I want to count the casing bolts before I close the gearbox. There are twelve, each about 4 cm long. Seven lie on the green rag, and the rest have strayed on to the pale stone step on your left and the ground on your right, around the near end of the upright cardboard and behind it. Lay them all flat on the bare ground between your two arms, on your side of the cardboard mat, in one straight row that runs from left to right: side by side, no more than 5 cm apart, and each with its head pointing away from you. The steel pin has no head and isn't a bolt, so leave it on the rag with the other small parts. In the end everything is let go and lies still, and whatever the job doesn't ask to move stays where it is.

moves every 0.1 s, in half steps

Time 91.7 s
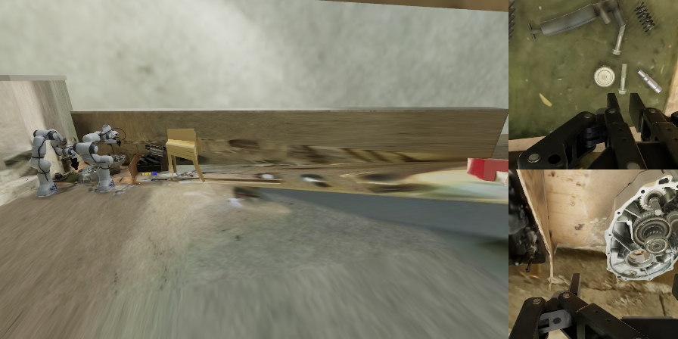C521 R058706980491586550402500482088e071666828 L000788991498600498495502600017e000649901

L504522526503504497500
L503522523503504497500
L500518516
L500510510
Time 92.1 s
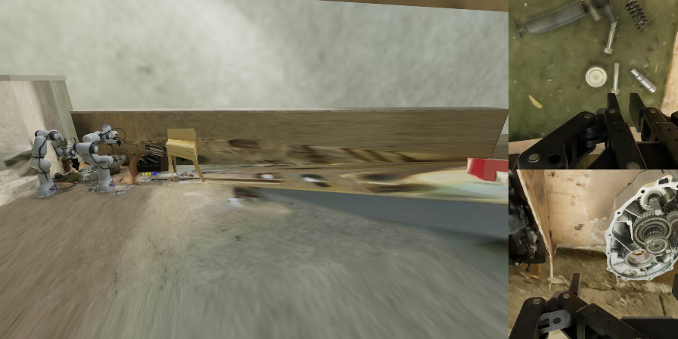C521 R058706980491586550402500482088e071666828 L000791994500600499496501600017e000651904

L501502504
L502494500
L503492497
L501492494
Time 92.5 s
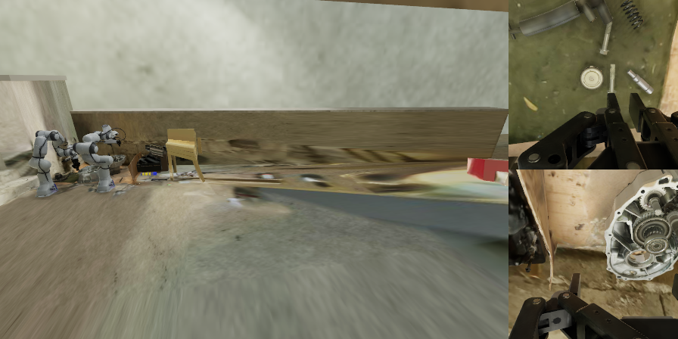C521 R058706980491586550402500482088e071666828 L000791995500600500497500600017e000651905

L501494494
L501494494
L501494494
L501494494
L501494494
L502494492
L502496492
L502498492
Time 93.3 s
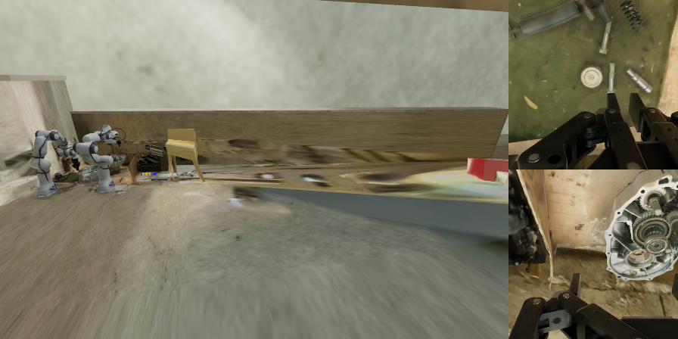C521 R058706980491586550402500482088e071666828 L000791994500600500497500600017e000651904

L501500494
L501500496
hold
hold
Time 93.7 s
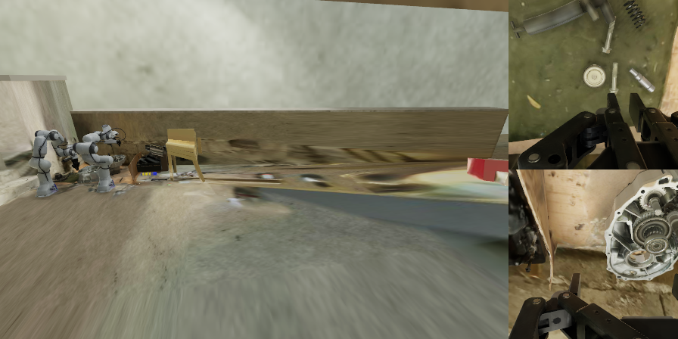C521 R058706980491586550402500482088e071666828 L000791994500600500497500600017e000651904

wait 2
L480508498502500502500
L461514493503500503500
L443520491505498505500
L431526489507498506500
L428528490507498506500
